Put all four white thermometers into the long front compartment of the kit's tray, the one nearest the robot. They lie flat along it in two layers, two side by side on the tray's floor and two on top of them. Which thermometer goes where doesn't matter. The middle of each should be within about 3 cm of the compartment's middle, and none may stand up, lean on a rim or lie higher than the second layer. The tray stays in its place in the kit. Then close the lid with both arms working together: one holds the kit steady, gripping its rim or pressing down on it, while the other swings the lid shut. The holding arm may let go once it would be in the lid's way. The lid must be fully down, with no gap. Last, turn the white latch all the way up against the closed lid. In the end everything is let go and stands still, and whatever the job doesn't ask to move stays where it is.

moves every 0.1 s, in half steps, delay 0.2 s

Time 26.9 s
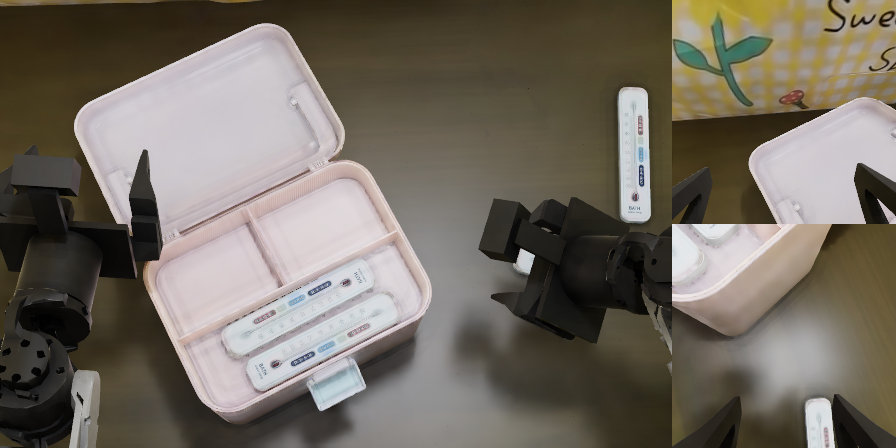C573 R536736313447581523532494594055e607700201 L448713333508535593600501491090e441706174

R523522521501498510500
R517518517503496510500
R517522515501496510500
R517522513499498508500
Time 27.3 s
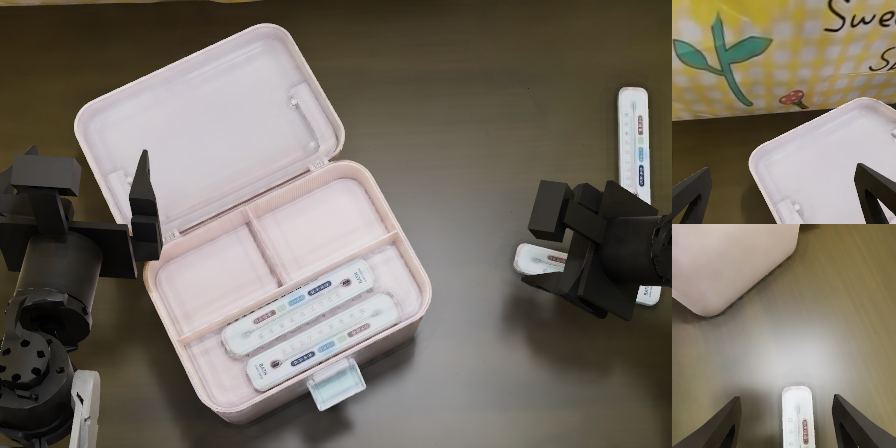C573 R543742318440577522531497595055e607701202 L448713333508535593600501491090e441706174

R513512513501498508500
R509510509
R507508508500498504500
R509508509500498506500
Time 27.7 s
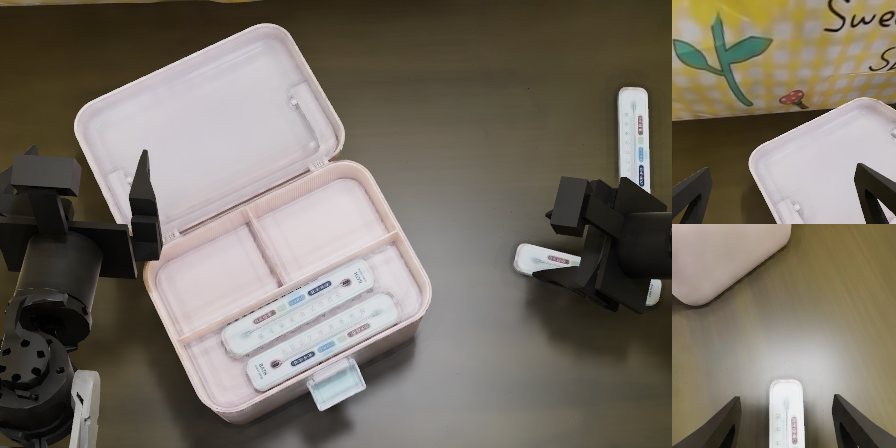C573 R546746320436574520529499596055e606701203 L448713333508535593600501491090e441706174

R509508509500498506500
R511508509
R504504506
hold
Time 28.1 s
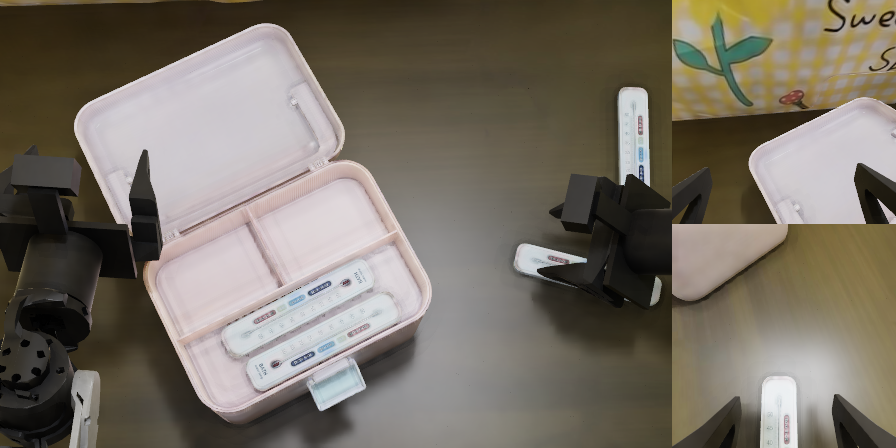C573 R548748321434572520528500596055e605701204 L448713333508535593600501491090e441706174

hold
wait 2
R499524492
R499552482
R501558484
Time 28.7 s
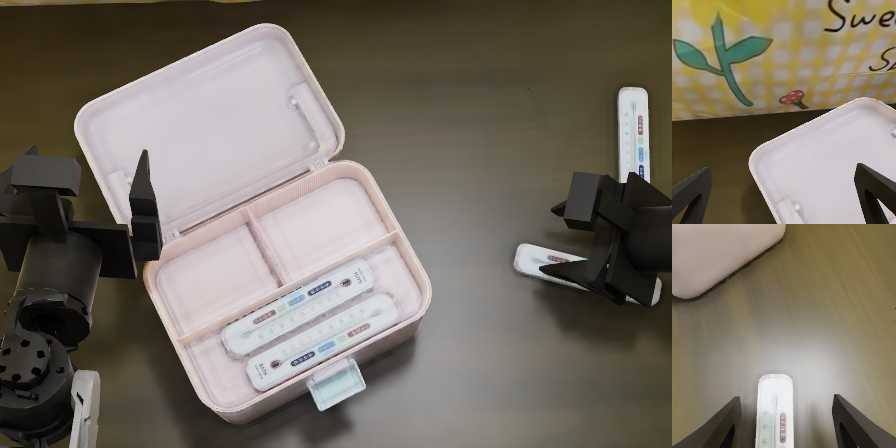C573 R548749322433572520528499596055e605702205 L448713333508535593600501491090e441706174

R497552486
R498532496
R500522500
R502516500
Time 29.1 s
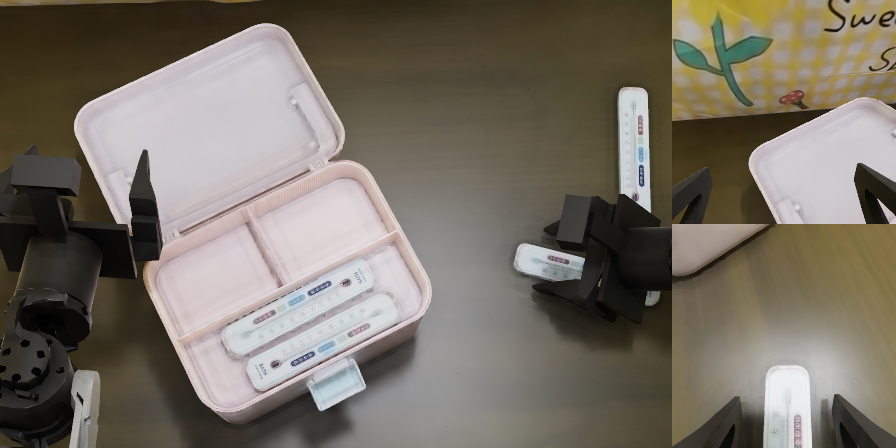C573 R548758319433571519527501596055e603702203 L448713333508535593600501491090e441706174

R502516500
R502510502500500500460
R500508502500500500460
R502508502502502498460
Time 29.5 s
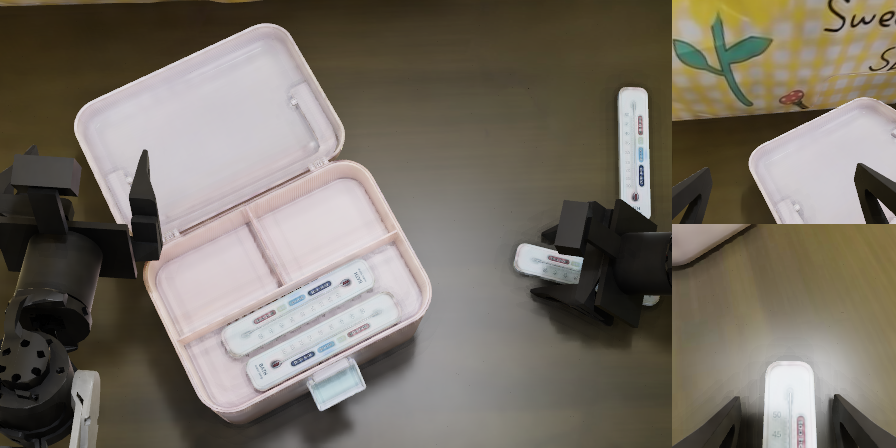C573 R548760319432571518527501596048e603703204 L448713333508535593600501491090e441706174

R504508502502502498471
R504506498500502498472
R504506500500502498471
R496486500504502502490
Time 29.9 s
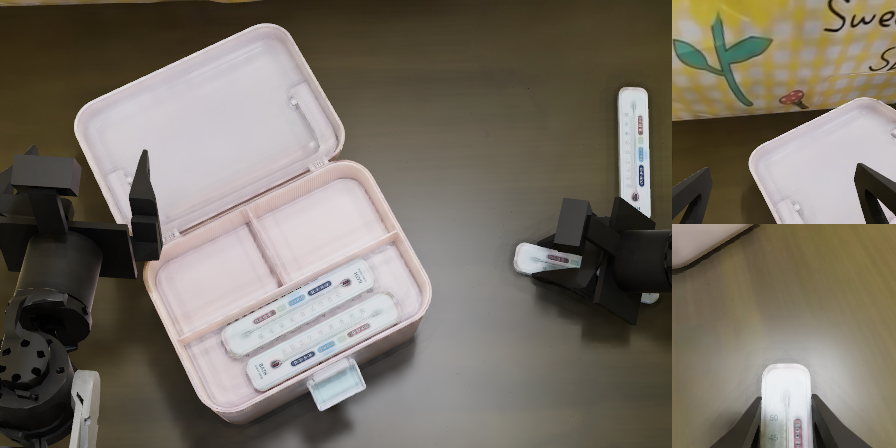C573 R548760320432570519527500596029e602703204 L448713333508535593600501491090e441706174

R488466501508502505490
R466436496513504513490
R448414495519504519490
R431402489519498521490
R429402483515494519490
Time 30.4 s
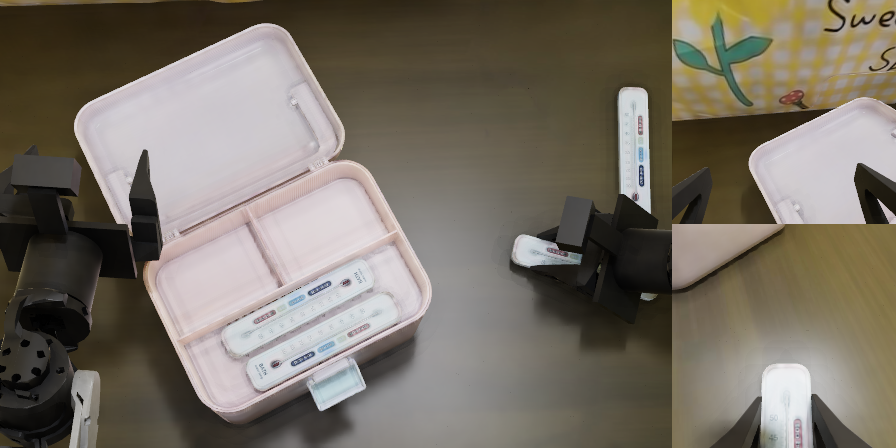C573 R545753321430566526530494595029e601703201 L448713333508535593600501491090e441706174

R427400481511484515490
R424402479509478511490
R422410477506470506490
R420412475506464504490
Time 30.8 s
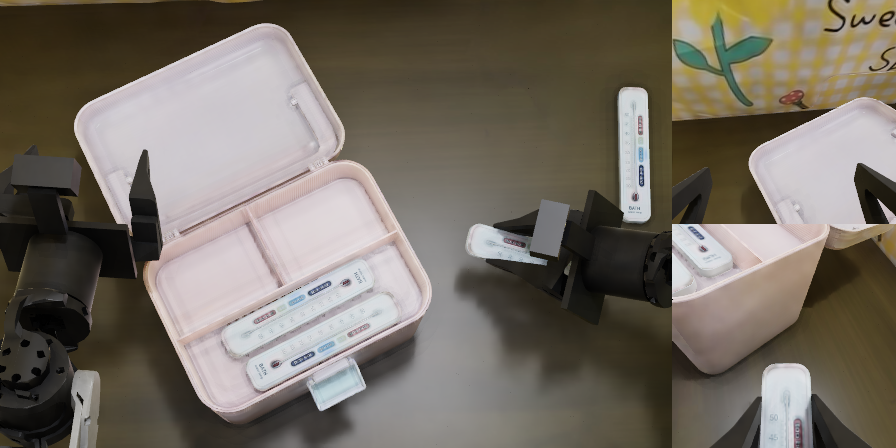C573 R531735318421555528525488596029e599704197 L448713333508535593600501491090e441706174

R430430477504466502490
R441446482502470500490
R451460483500476498490
R447468481500476498490
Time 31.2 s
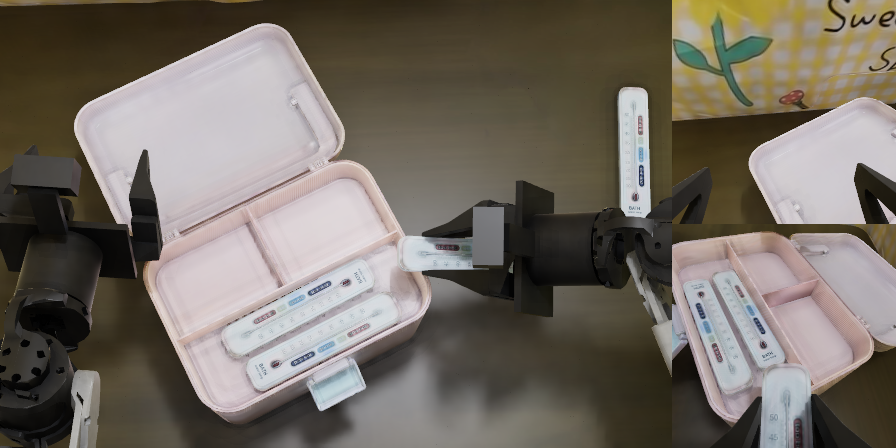C573 R515721312416553510502485599029e599705205 L448713333508535593600501491090e441706174

R440472476498474496490
R442476478498474496490
R439478482500476498490
R437484480500476498490
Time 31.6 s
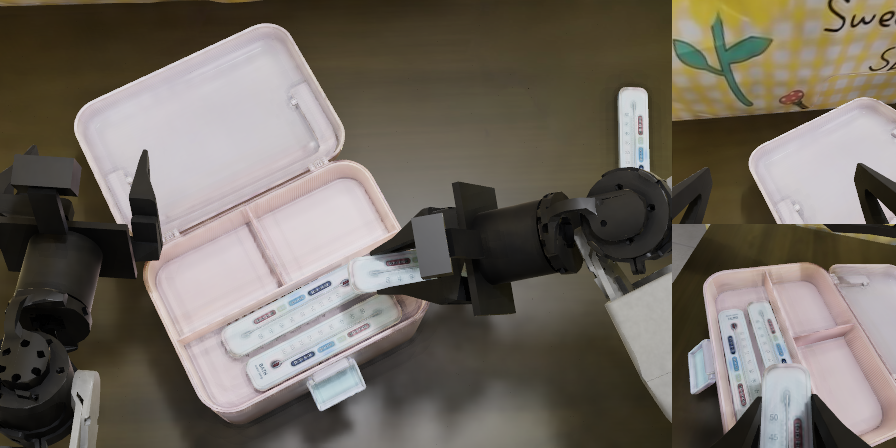C573 R504717306417556493484488598029e598705215 L448713333508535593600501491090e441706174

R432488476500476498490
R457490485500486500490e492498537
R465494490500490500490e498496532
R469502488498488498490
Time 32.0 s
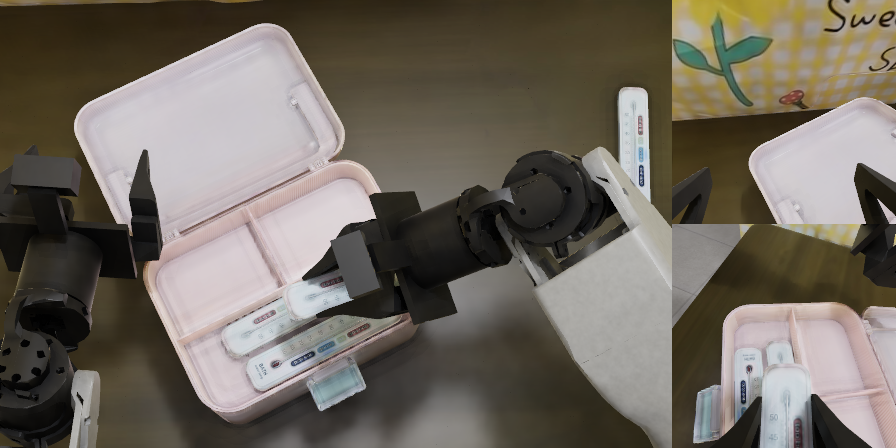C573 R491716301421557480468488594029e593707224 L448713333508535593600501491090e441706174

R467504488500488498490
R465500488500488500490
R471498488498490500490
R478496493498494500490e502494526
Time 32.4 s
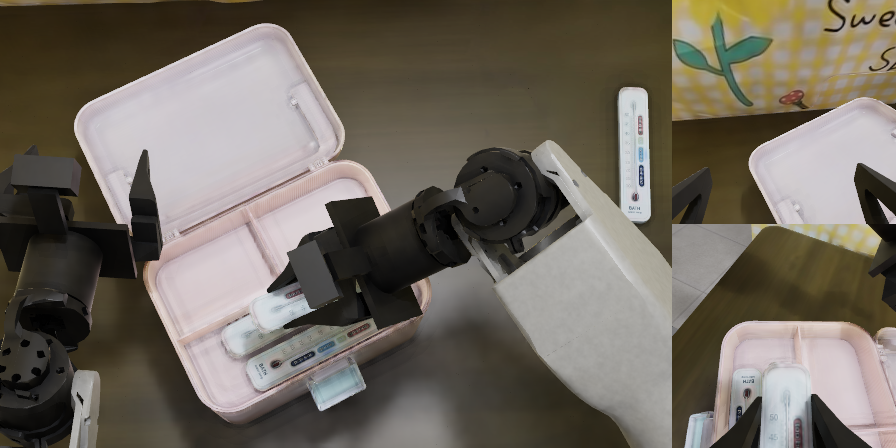C573 R485717299423559475461489592029e592706229 L448713333508535593600501491090e441706174

R484496493500494500490e510492523
R496494496
R504502502
R504510500
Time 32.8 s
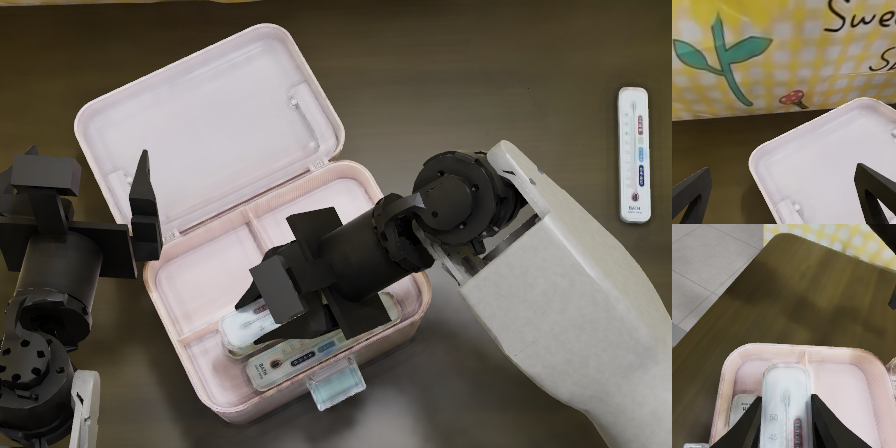C573 R480717297425559470456489589029e590706232 L448713333508535593600501491090e441706174

R504514498
R504512498
R502506498e514494503
R502502496e512494505
